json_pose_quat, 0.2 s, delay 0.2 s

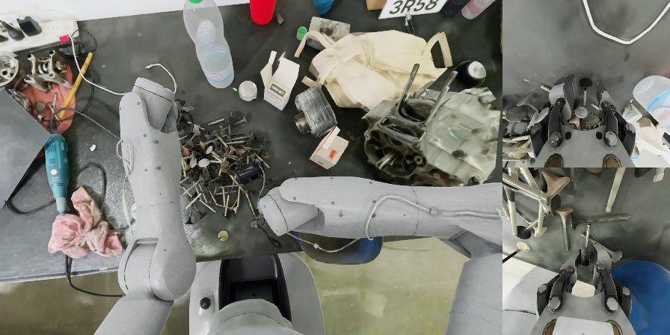R 304 -67 26, 5 14 -99, 38 -92 -12, 15. L 586 157 24, 27 -1 -96, 85 -47 24, 36. Camera 289 -30 755, 17 -1 -99, -10 -99 -1
{"right": {"position": [0.304, -0.067, 0.026], "rotation": [0.067, -0.979, -0.190, -0.036], "gripper": 0.015}, "left": {"position": [0.586, 0.157, 0.024], "rotation": [0.073, 0.849, 0.510, 0.113], "gripper": 0.036}}

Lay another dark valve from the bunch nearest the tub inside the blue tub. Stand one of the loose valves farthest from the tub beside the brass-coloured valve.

{"right": {"position": [0.303, -0.065, 0.016], "gripper": 0.000}, "left": {"position": [0.588, 0.157, 0.015], "rotation": [0.075, 0.849, 0.510, 0.114], "gripper": 0.000}}
